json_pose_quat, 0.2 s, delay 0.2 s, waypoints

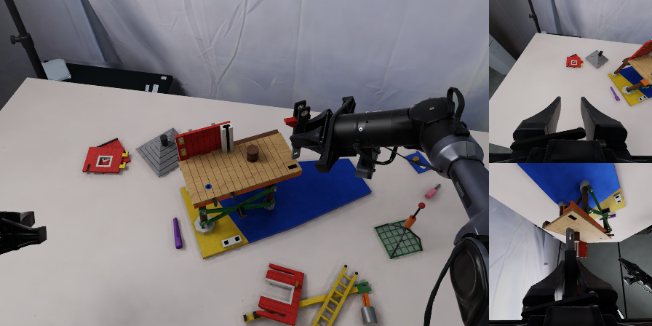R 450 -83 225, 24 82 -51, -96 26 -3, 19. L 211 347 215, 71 11 -70, 16 -99 0, 35. Camera -16 -55 734, 60 10 -79, 16 -99 0
{"right": {"position": [0.450, -0.083, 0.225], "rotation": [0.401, -0.533, 0.687, 0.288], "gripper": 0.019}, "left": {"position": [0.211, 0.347, 0.215], "rotation": [0.032, -0.919, -0.072, -0.386], "gripper": 0.035}}

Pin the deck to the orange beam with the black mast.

{"right": {"position": [0.448, -0.085, 0.211], "rotation": [0.399, -0.529, 0.686, 0.300], "gripper": 0.000}, "left": {"position": [0.211, 0.346, 0.216], "rotation": [0.030, -0.921, -0.071, -0.381]}}
